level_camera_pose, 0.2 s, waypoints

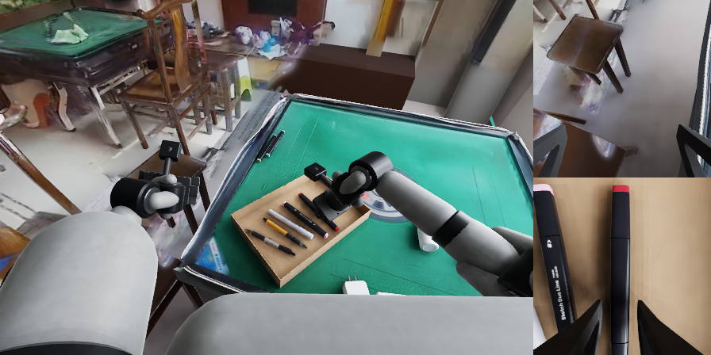R 145 583 434, -22 93 29, 81 1 58, 28. L -245 501 465, -13 66 74, 98 20 -1, 89. Base. Camera 605, -1 72 70, 100 1 0
R536646359478593529581501558028 L439625366487566574598520499089 B500500500

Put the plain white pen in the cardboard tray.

R537646359479593529581500558029
